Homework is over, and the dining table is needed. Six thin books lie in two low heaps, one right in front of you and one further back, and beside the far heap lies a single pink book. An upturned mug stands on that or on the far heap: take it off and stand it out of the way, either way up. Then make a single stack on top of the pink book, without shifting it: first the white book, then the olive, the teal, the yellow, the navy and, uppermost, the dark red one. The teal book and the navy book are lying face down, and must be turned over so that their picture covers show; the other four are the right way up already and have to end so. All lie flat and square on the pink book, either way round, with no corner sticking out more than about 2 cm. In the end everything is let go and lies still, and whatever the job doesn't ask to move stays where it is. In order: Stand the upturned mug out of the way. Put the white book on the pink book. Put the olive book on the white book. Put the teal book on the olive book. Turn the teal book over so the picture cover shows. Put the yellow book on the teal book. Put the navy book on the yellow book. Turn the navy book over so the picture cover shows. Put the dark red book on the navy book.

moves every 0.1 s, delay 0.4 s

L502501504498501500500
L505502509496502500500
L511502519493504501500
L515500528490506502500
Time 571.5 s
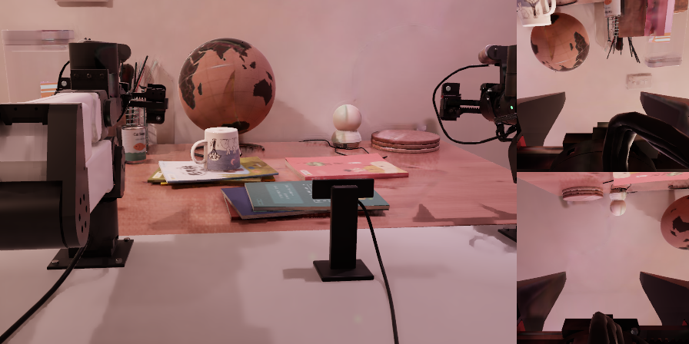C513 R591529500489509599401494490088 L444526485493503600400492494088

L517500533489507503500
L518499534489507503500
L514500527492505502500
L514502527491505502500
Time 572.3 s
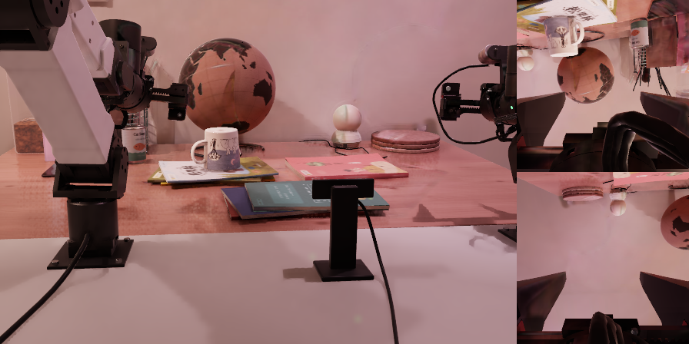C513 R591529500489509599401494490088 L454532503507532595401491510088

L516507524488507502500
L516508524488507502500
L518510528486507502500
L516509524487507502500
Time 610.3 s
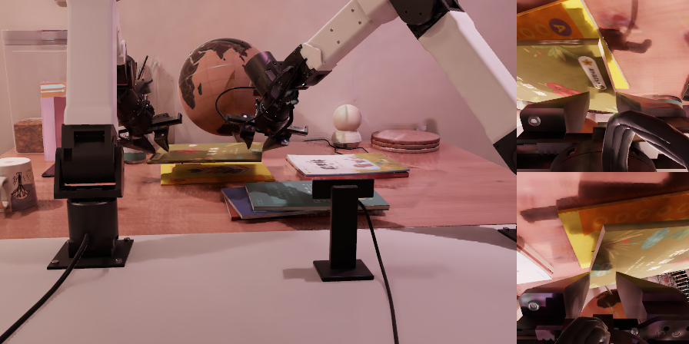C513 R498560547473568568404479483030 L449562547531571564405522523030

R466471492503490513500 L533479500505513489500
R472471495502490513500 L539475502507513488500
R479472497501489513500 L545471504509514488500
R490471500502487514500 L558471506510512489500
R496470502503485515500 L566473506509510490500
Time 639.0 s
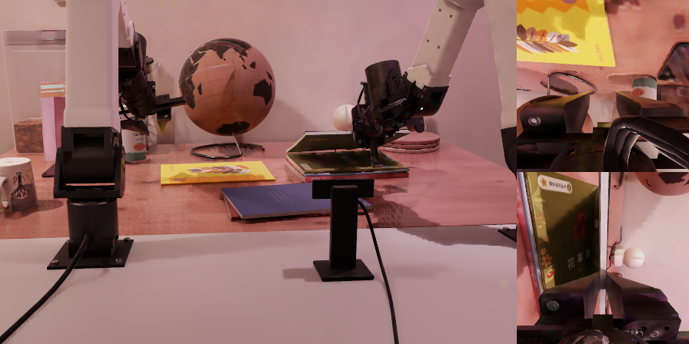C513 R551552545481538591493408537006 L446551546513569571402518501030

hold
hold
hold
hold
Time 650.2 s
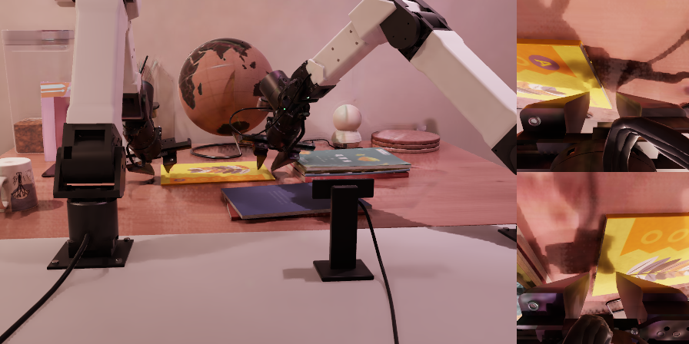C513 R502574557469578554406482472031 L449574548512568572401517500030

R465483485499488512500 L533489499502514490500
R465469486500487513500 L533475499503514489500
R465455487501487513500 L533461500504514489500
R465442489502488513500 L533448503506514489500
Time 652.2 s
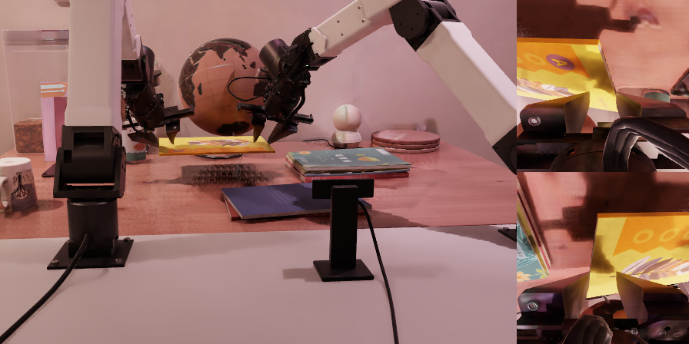C513 R501559556464579551407478469032 L452558546518569570402521504030

R499467501507487514500 L569478510508510491500
R494467499506487514500 L565479509508509491500
R494467499506486514500 L565478508508509491500
R497468499506486513500 L567477507507509491500
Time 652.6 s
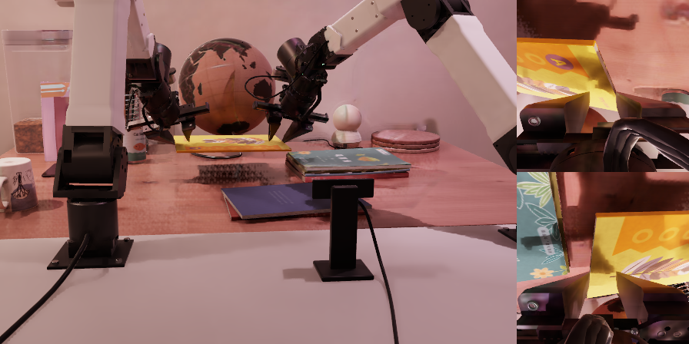C513 R512558558464578550408477469032 L463556548520568571403523506030

R496469499506486513500 L566476507507510490500
R496470499506486513500 L566477506507510490500
R498472499506486512500 L568477506507509490500
R497472499506486512500 L567476505507509490500
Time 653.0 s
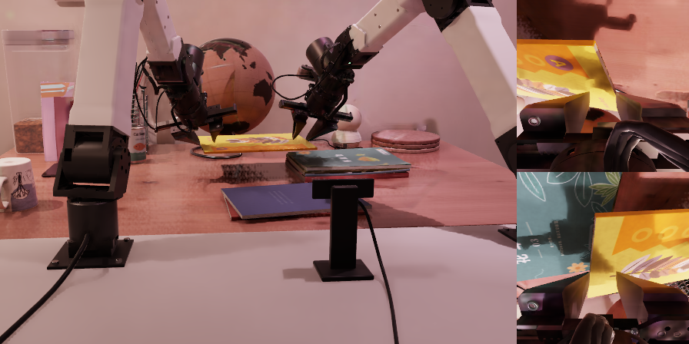C513 R525557560463578550408476469032 L477557549518568571403522504030

R497472499506486512500 L567476505506509489500
R499472499506486512500 L568476505506509489500
R498473499506486512500 L568476504506509489500
R498474499505486511500 L568476503506508489500
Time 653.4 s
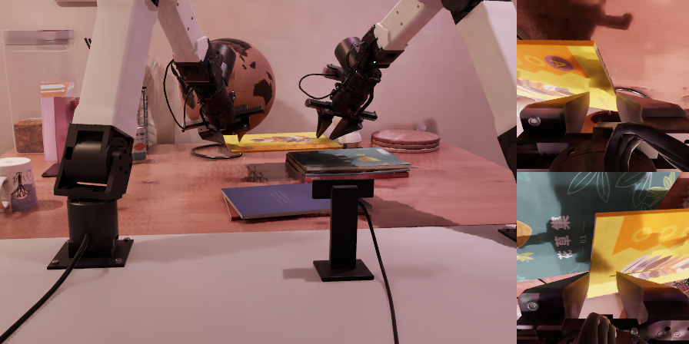C513 R539557562462578550408476468032 L490557550518567572402522504030

R499475499505486511500 L569477503506508488500
R499476497504486511500 L568476502506509488500
R497478497504486511500 L566477502506509488500
R493479496504487511500 L562477502506508488500
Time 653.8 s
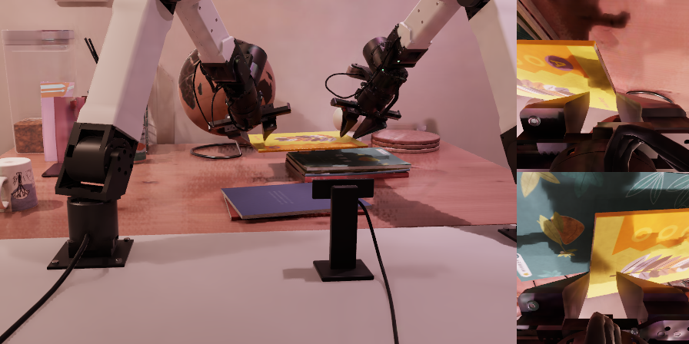C513 R551557564462578550409476467032 L503557552517567572402522502030

R490480496504487511500 L558478502506508488500
R485480496504487511500 L553477501506508488500
R480481496504487512500 L549477501506508489500
R477483496504487512500 L546478501506508489500
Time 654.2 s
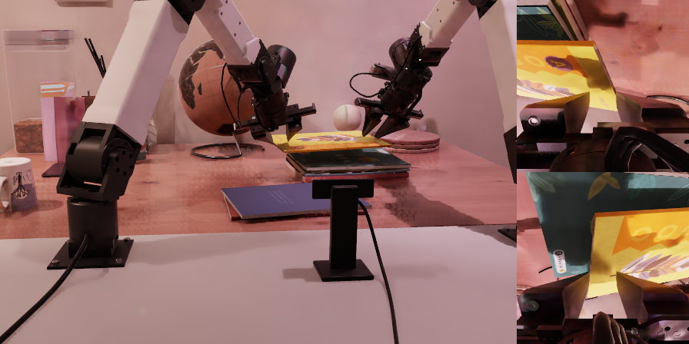C513 R564557565461578549409476466032 L515558552517567572403523502030

R475484496504487511500 L543479500505509488500
R473484496504487511500 L542479500505509488500
R473484497504488511500 L542477500506509488500
R473483497504488511500 L542477500506509488500
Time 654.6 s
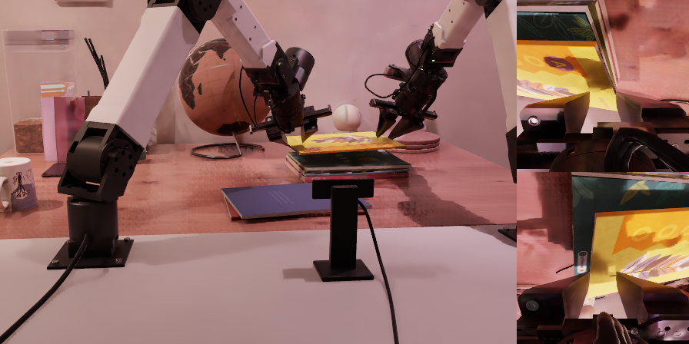C513 R570558565461578549409476466032 L521558553516567573403522501030

R472485497504488511500 L541478501506509488500
R471486498504488511500 L540479501506509488500
R469484498504488512500 L538477500506509488500
R467482497505488512500 L537475500507509488500
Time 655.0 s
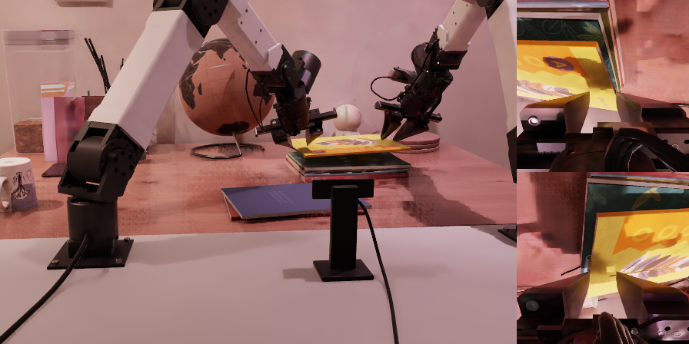C513 R572559565461578548409476465032 L523560553516567572403522500030

R467479497505488511500 L537473501507509487500
R467479498505489511500 L537473501507509487500
R467479497505489511500 L537473501507510487500
R468478497505488511500 L537473501507510487500
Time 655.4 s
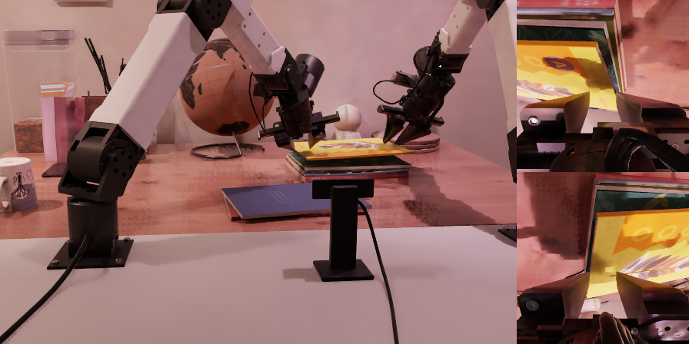C513 R573561565460578548410476465032 L524561553515568572402522500030

R468478497504488511500 L537473500507510487500
R467478497504489511500 L537473500507510487500
R467478497504489511500 L537474500506510488500
R467478498505489511500 L537474500506510488500
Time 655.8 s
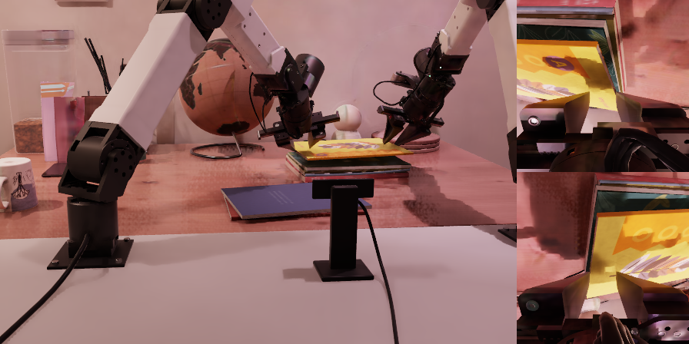C513 R573562565460578548410476465032 L524561553515568572402522500030

R467479497505489511500 L536474500506510488500
R467481497505489511500 L536477500506510488500
R466484497505488511500 L536480500505509488500
R466488496505488510500 L535485500505509488500
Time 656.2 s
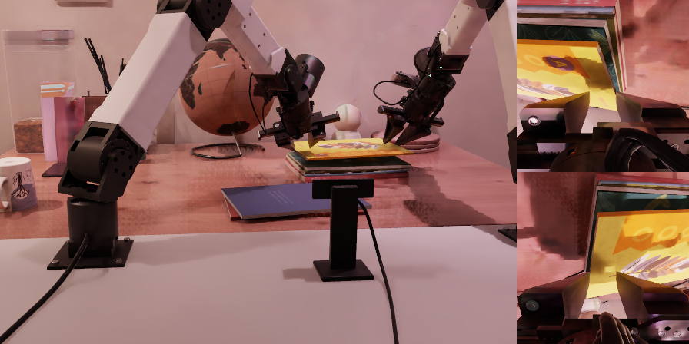C513 R573561565460578548410476465032 L524561553515567572403522500030

R465493495505489510500 L534490501504509489500
R467491496505489510500 L532489501504509489500
R468487499505490509500 L530485501505508489500
R482484504506493505500 L517486503504505492500
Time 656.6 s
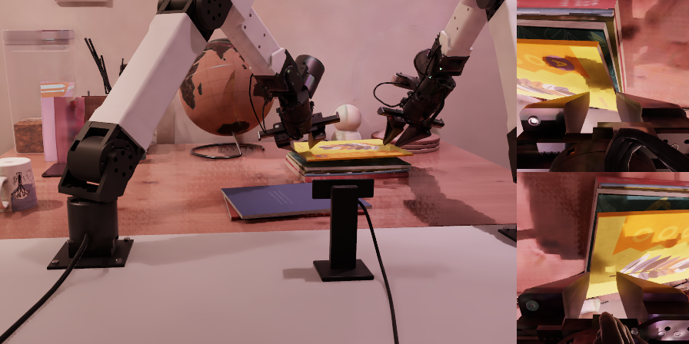C513 R573563565460578548410476465032 L524563553515568572402522500030

R495485508506497502500 L503492503503501496500
R495485508506497502500 L503492503502501496500
R505486509505498501500 L493492502502500498500
R515487510505500499500 L482492500501499500500
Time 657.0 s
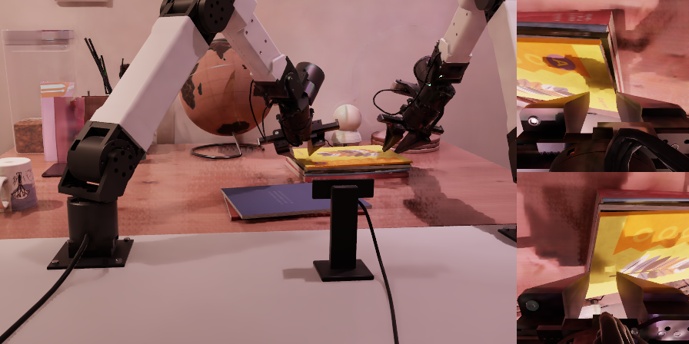C513 R573566565460578548410476465032 L524566553514568571402521499030

R515477507504501498500 L481479498501498502500
R513467504503502496500 L484467498501498502500
R499466491504500496500 L486466488502497501500
R490471481506500497500 L487471478503498500500
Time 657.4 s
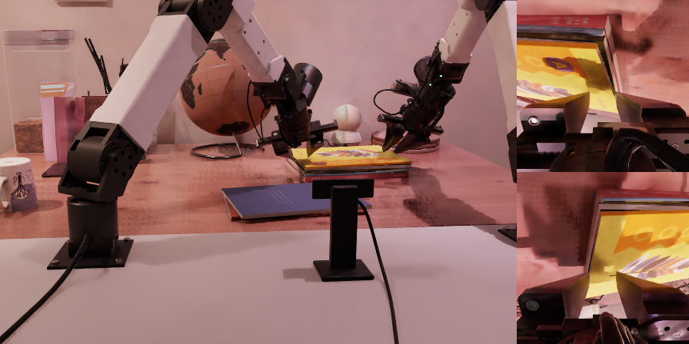C513 R574565565459578548410475464031 L522566552515569571402521499030

R489481483505500498500 L490481481503498500500
R487484484507500499500 L491485480504498499500
R486486481508501499500 L489487477504497498500
R482486478509500499500 L488487474505497497500
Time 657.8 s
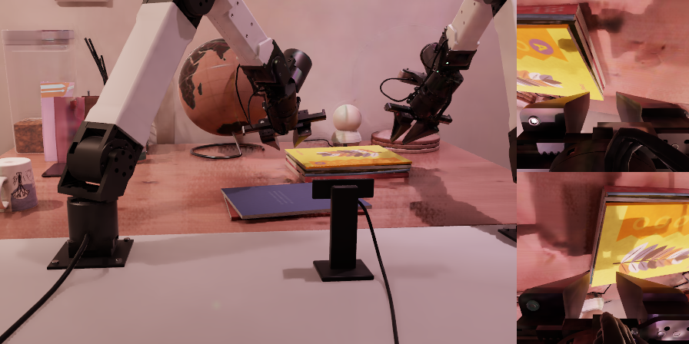C513 R575559559462580547409477466031 L514559545509572569401516496030

R488485491509500499500 L494485487506498496500
R489485491509501500500 L494486487506498496500
R486486484508501500500 L491486481505498497500
R482486478508500500500 L489487474505498497500
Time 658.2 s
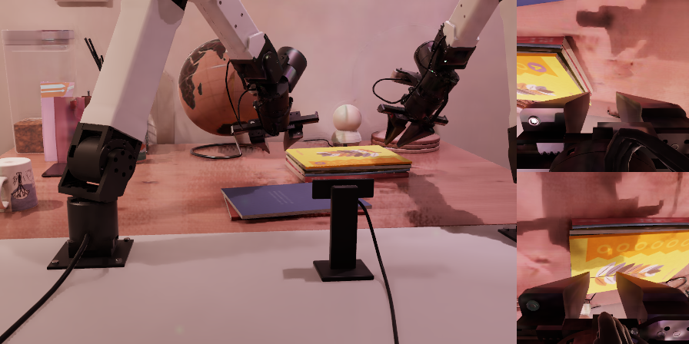C513 R568559547462580547409478464031 L508559533506573568401514494030

R487485490508500500500 L494486486505498497500
R489486490509501500500 L494487487505497497500
R485486484509501500500 L491488480505497497500
R481486478509501500500 L488489474505497497500
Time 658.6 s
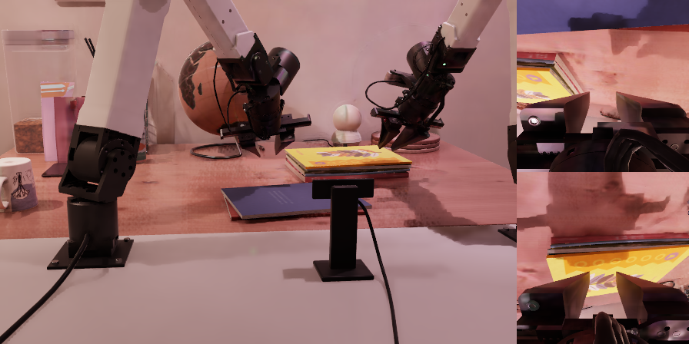C513 R563559537462578549409479463031 L504559523505573568401513493030

R487485490508501500500 L494487486505498497500
R489486490508501501500 L494487487505498497500
R485487484508501501500 L490489479505498497500
R480487477508501501500 L487490473504497497500
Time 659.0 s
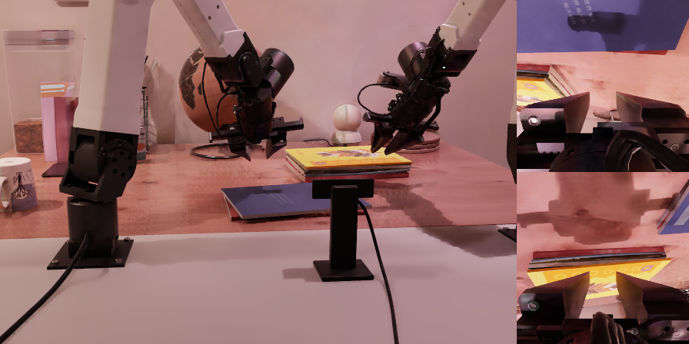C513 R557559527462577551410480462031 L499559513503573568401512492030

R487485489508501501500 L493489485504497497500
R488486490508502502500 L493490485504497497500
R484486484509502502500 L490491478504498497500
R479487477508501502500 L487492472504497497500
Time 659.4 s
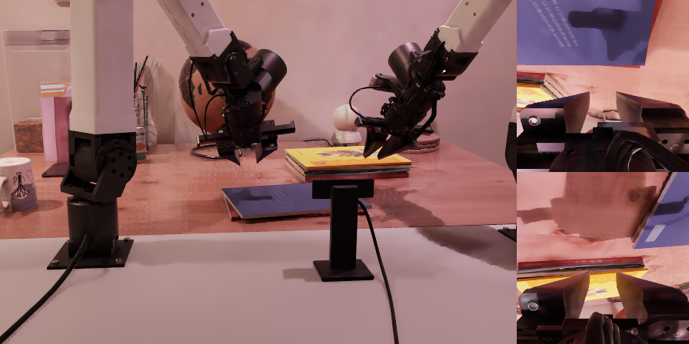C513 R552559517462576552410482461031 L494559503502572569401512491030

R487486489508502502500 L492491484504497497500
R489491491507502502500 L493497485504497498500
R485496486508502503500 L493502481504498497500
R488505491507502503500 L497511487503498497500
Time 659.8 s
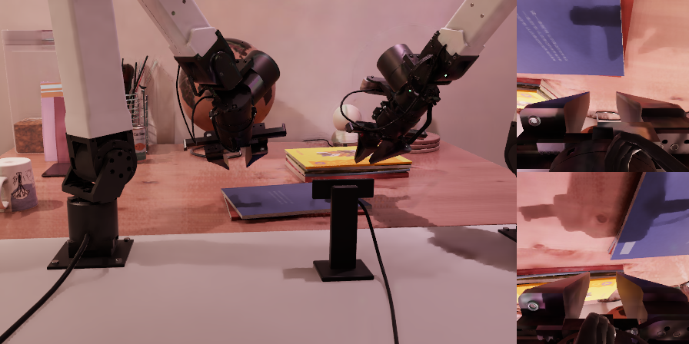C513 R546559508462575554410484459031 L490558493501572569401512489030

R495508503507502503500 L503514499504498496500
R497503510507502504500 L507508506505498495500
R496499510507501504500 L508504508505498495500
R496498511506501504500 L508503508505499495500
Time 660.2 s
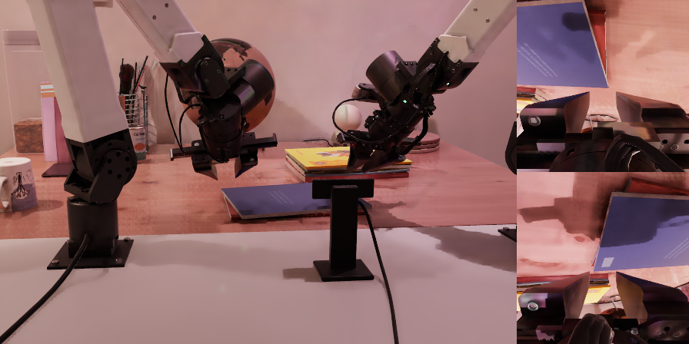C513 R543564500463575555410486459031 L486563485499572569401509488030

R496498510506501503500 L507503507505499495500
R496496510506501503500 L508501507505499495500
R496495510506501504500 L508499507504499496500
R497495508505500503500 L507499505503500496500
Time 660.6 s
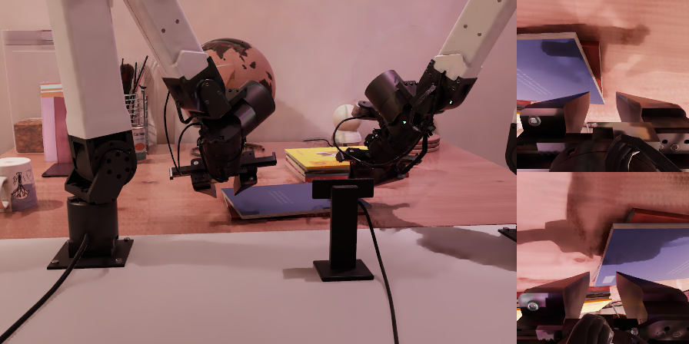C513 R544570500464574556409486460031 L486570485498572569401509487030

R499497506504500501500 L506502503501500496500
R500500504 L506505502500501496500
R501503503 L506507500499501497500
R502502502 L506506498498502497500
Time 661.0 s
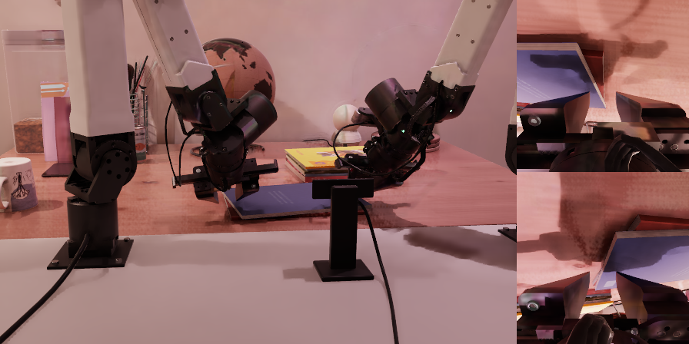C513 R543571501461571559410484460031 L487571487498569572402511486030

R504502501 L505506496497503497500
R505502500 L505506495496503497500
R505502499 L505506495496503498500
R505502499 L504506495495503498500
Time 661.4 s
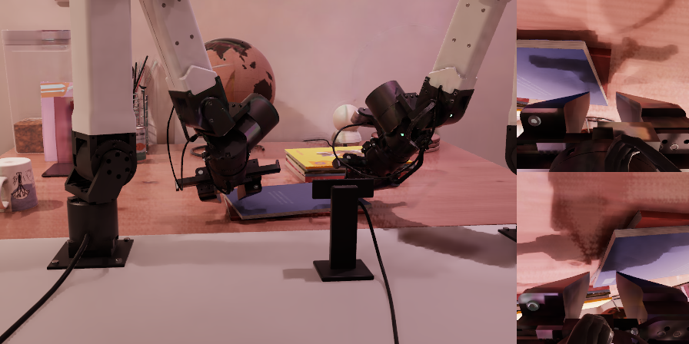C513 R541571503459568561410482460031 L488571489497566575402513485030

R505502499 L504506495495503498500
R505502499 L504506494495503498500
R505502499 L504506494495503498500
R505502499 L504506494495503498500
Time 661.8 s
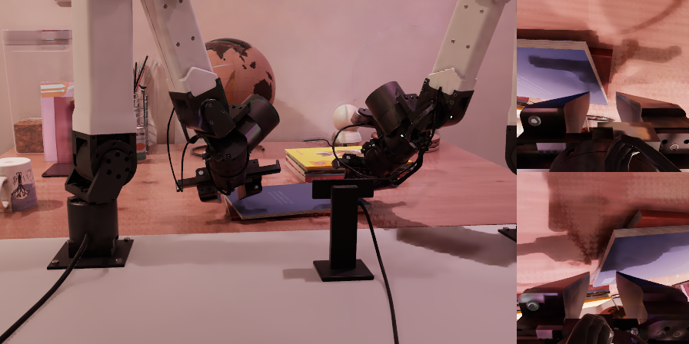C513 R541571503459568561410482460031 L488571489497566575402513485030

R501501498 L508505495495503498500
R498501497 L511503496495503498500
R492499495499499499500 L517500498496504496500
R486497493498496501500 L524497499497506493500
R481494491498492505500 L532493500498509487500
R476490489498488510500 L535489502500510483500
R477488490499488510500 L532487502501509484500
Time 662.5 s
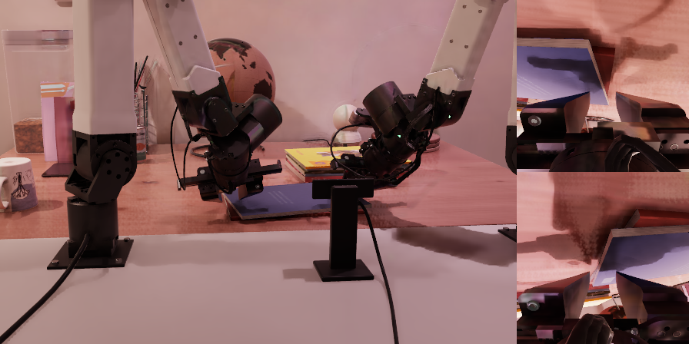C513 R541571503461568562409484461031 L489571489496567574402512484030

R476487490498488510500 L533485503501509484500
R476473490499487511500 L532472503502509484500
R476460490499486512500 L531459503503510483500
R475448494501486513500 L529449505505509483500
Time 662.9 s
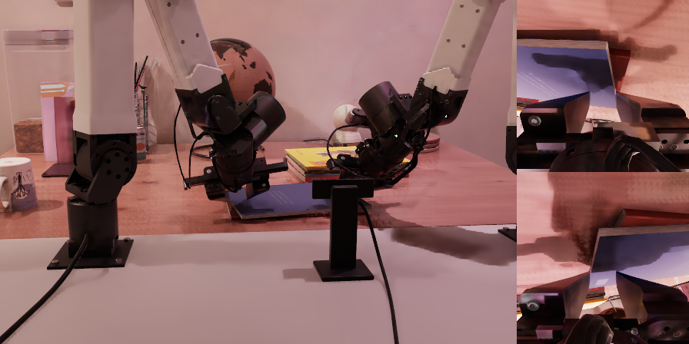C513 R539571502459568560411482459031 L492571489501568573402515488030

R473443497503487514500 L527446506505508484500
R473447496503487514500 L527450505504508485500
R473452494502487514500 L527456504504509485500
R473463494502487512500 L528468504503508486500
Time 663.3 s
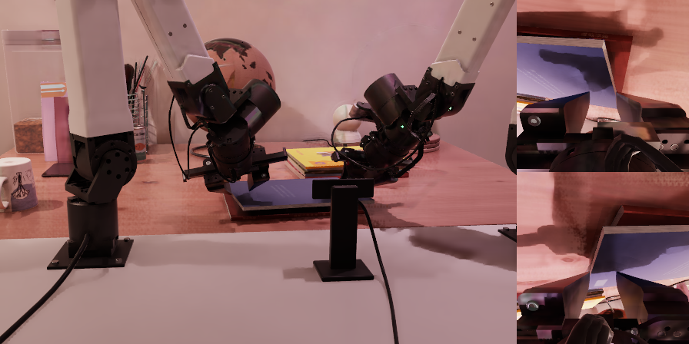C513 R540566501456570556412479457031 L493564488507568573402519492030

R474471494503488512500 L528476504503507486500
R474475494503488512500 L528480504503507486500
R473475494503489512500 L528480504503507486500
R473475494504489512500 L528480504504507486500
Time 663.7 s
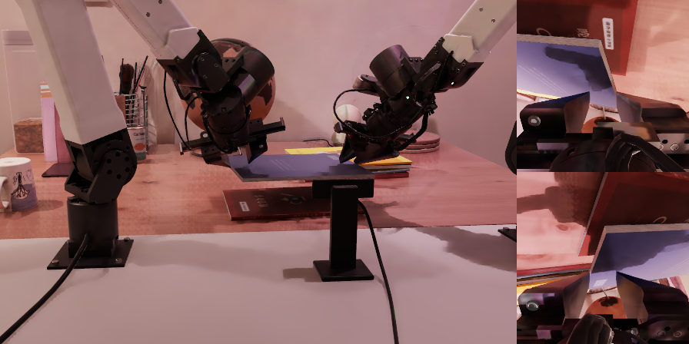C513 R540556501453569556413477455032 L492554488510566574402521494030

R474475495504489512500 L528480504504507486500
R473475495504489512500 L528479504504507486500
R473475495504489512500 L528479504504507485500
R476473499504489512500 L531481508503507485500
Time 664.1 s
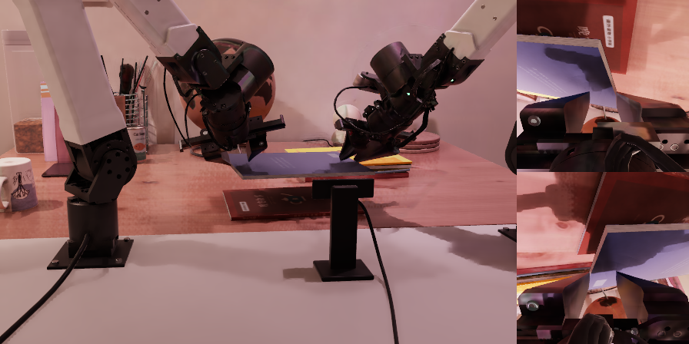C513 R540556501453569555414477455032 L492554488510567574402521494030

R479472504505489511500 L534482511501507484500
R485473513504489511500 L542479522503508484500
R489474520504489511500 L548475532505509483500
R485476514504488511500 L545474527506509483500
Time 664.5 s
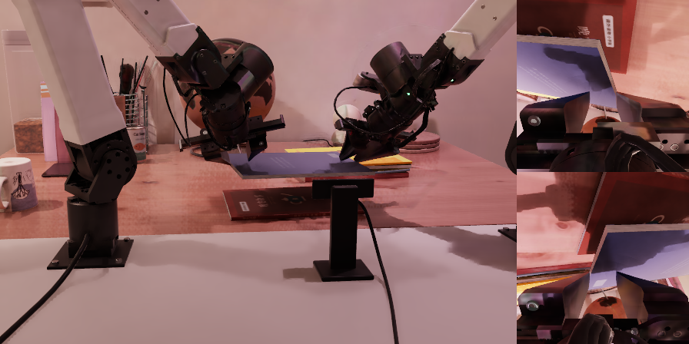C513 R540556501453569555414477455032 L493554488510567573402521495030

R486476516505488511500 L546473528506509484500
R489476521505488511500 L550473533506509485500
R490475523505488511500 L551472535506509484500
R490475524505487511500 L551472536506510484500
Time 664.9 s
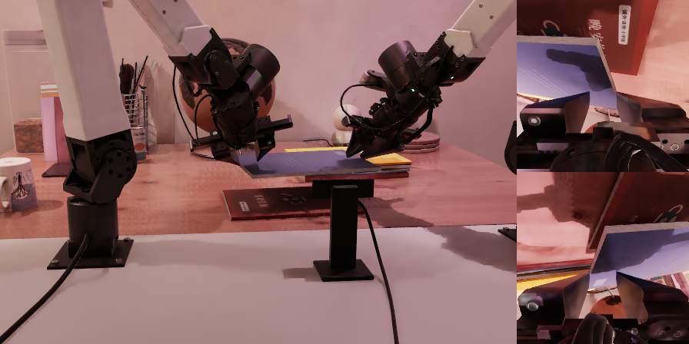C513 R545556509453570555413477456032 L497555496513568572403523495030

R491476525505487511500 L553473537506510485500
R490476522505487510500 L551473534506510485500
R489476522505487510500 L551474533505510486500
R490477524505487510500 L552475534505510486500
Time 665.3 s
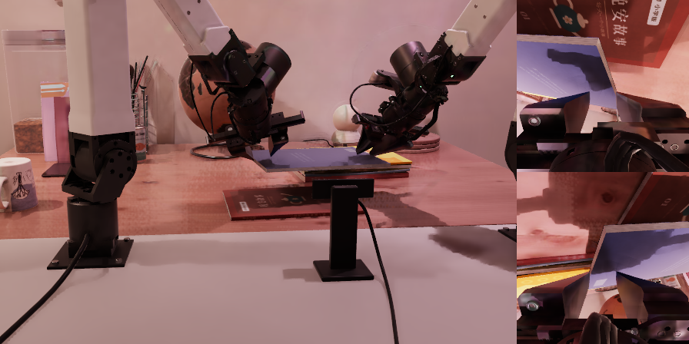C513 R551556519454570555413476457032 L504555506513568572403523496030

R488478520505487511500 L550476530505511486500
R488478521504487511500 L550477529504511487500
R489477524504487511500 L551478531503511488500
R488477522505487510500 L550478527503511488500
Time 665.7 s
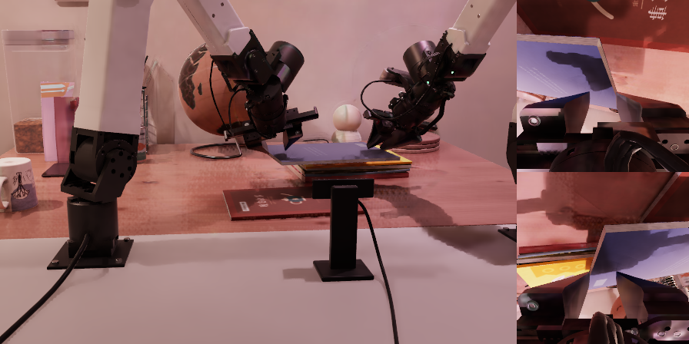C513 R559556531455570556412477459032 L511555519514568572403523497030

R486478519505487510500 L549480524503511488500
R484479518505487510500 L548480523503511487500
R483479516505487510500 L546479521504511487500
R480478512505487510500 L544479517504511487500
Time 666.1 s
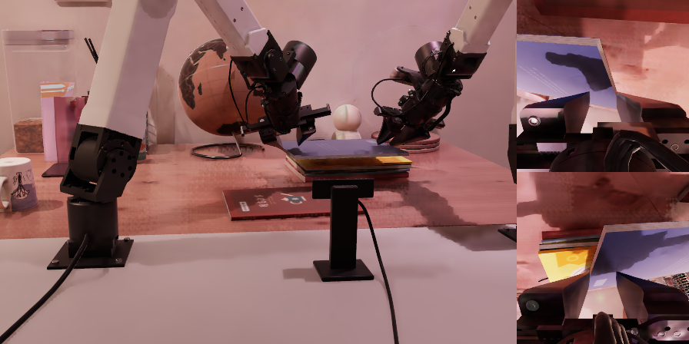C513 R565556541455570556412476460032 L518555530515569571403523498030

R478480508505487510500 L543480513504511487500
R476481505505487511500 L541480510504511487500
R475481503505487511500 L540480507504510487500
R474480503506487510500 L539479507504510487500
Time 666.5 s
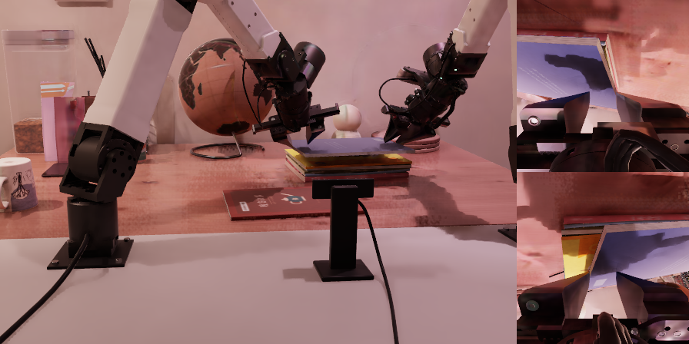C513 R570557549456570556412476460032 L523556538515569571403522499030

R474480503506487510500 L539479506504510487500
R473479502506487510500 L538479505505510487500
R472480501506487510500 L538480504505510487500
R472482501506488510500 L538480504505510486500
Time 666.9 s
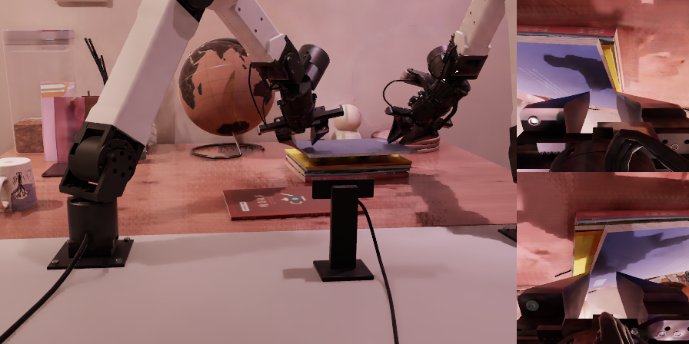C513 R572558552456570555412475460032 L525557541515570570402522500030

R471480500506488511500 L537478503505510486500
R470477500507488511500 L536476503506510486500
R470476499507488510500 L536474502506510486500
R470477498506488510500 L537475502505510486500
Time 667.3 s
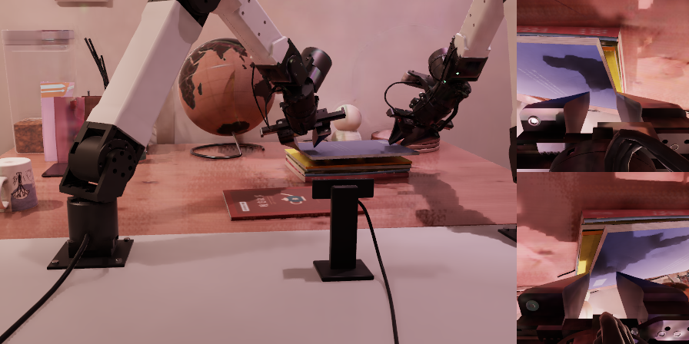C513 R573560553455571555412476460032 L526559543515570570402522499030

R471478497505488510500 L537476501505511486500
R471478497505488510500 L536476501505511486500
R470478497505488510500 L536475500505511486500
R471478497505488510500 L537475500505510486500
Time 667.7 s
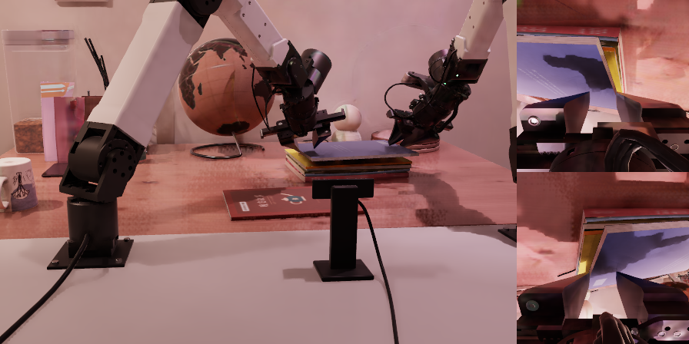C513 R573560554455570556412476460032 L526559543515570570402522499030

R471478497505488510500 L537475500505510486500
R471481497505488510500 L537478500505510487500
R471484497506488510500 L537481501505510487500
R471489498506488510500 L537485501506510487500
